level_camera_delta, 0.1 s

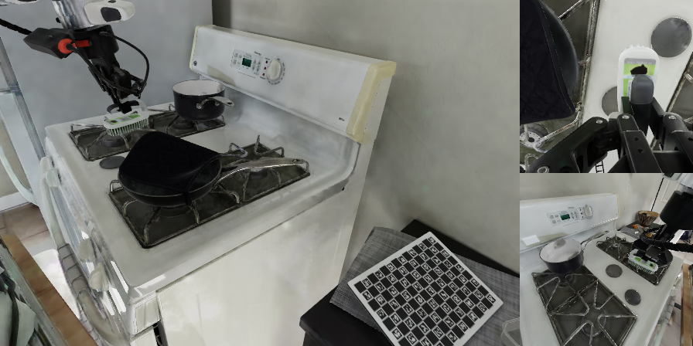R -298 241 658, 14 98 11, -76 3 65, 20. Camera 409, 2 53 85, 100 -4 0

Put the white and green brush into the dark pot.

R512460541499519499480
